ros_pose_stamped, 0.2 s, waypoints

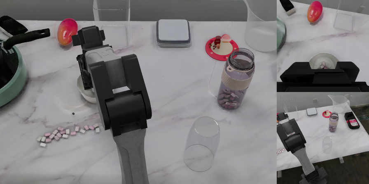R 451 -3 30, 55 0 -84, -3 -100 -2, 28. Camera -285 103 941, 59 -19 -79, -31 -95 0
pose: {position: {x: 0.4508, y: -0.0029, z: 0.0300}, orientation: {x: -0.958, y: 0.016, z: -0.287, w: 0.006}}
gripper: {position: 0.0275}

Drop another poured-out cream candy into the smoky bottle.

pose: {position: {x: 0.4532, y: -0.0038, z: 0.0349}, orientation: {x: -0.955, y: 0.009, z: -0.297, w: -0.001}}
gripper: {position: 0.0273}
